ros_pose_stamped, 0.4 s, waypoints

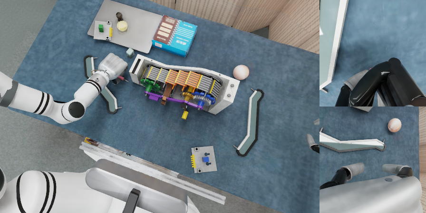R 349 -408 218, 43 40 -81, 88 -1 47, 31, tips 3 97 124, -7 125 146, -14 81 85, -30 80 74, -46 82 66. L 382 255 16, -4 -18 -98, 99 -16 -1, 11, tips 7 100 116, 27 111 141, 22 86 74, 40 82 70, 57 84 62. Camera 138 -5 751, 24 8 -97, 33 -94 1
right_pose: {position: {x: 0.3488, y: -0.4077, z: 0.2180}, orientation: {x: 0.641, y: 0.702, z: 0.308, w: 0.028}}
right_gripper: {position: 0.0312}
right_thumb: {thumb_x: 0.0028, thumb_y: 0.0967, thumb_z: 0.1237}
right_index: {index_x: -0.0075, index_y: 0.1253, index_z: 0.1461}
right_middle: {middle_x: -0.0136, middle_y: 0.0808, middle_z: 0.0854}
right_ring: {ring_x: -0.0298, ring_y: 0.0804, ring_z: 0.0742}
right_little: {little_x: -0.0464, little_y: 0.0819, little_z: 0.0663}
left_pose: {position: {x: 0.3822, y: 0.2547, z: 0.0162}, orientation: {x: 0.759, y: 0.644, z: -0.073, w: 0.054}}
left_gripper: {position: 0.0111}
left_thumb: {thumb_x: 0.0066, thumb_y: 0.0997, thumb_z: 0.1157}
left_index: {index_x: 0.0271, index_y: 0.1114, index_z: 0.1408}
left_middle: {middle_x: 0.0216, middle_y: 0.0860, middle_z: 0.0736}
left_ring: {ring_x: 0.0404, ring_y: 0.0817, ring_z: 0.0697}
left_little: {little_x: 0.0568, little_y: 0.0839, little_z: 0.0616}

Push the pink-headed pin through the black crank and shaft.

right_pose: {position: {x: 0.3490, y: -0.4076, z: 0.2183}, orientation: {x: 0.641, y: 0.702, z: 0.308, w: 0.028}}
right_gripper: {position: 0.0337}
right_thumb: {thumb_x: 0.0028, thumb_y: 0.0968, thumb_z: 0.1236}
right_index: {index_x: -0.0075, index_y: 0.1248, index_z: 0.1459}
right_little: {little_x: -0.0465, little_y: 0.0818, little_z: 0.0665}
left_pose: {position: {x: 0.3865, y: 0.2582, z: 0.0243}, orientation: {x: 0.758, y: 0.646, z: -0.068, w: 0.057}}
left_gripper: {position: 0.0000}
left_thumb: {thumb_x: 0.0067, thumb_y: 0.0997, thumb_z: 0.1157}
left_little: {little_x: 0.0568, little_y: 0.0839, little_z: 0.0617}
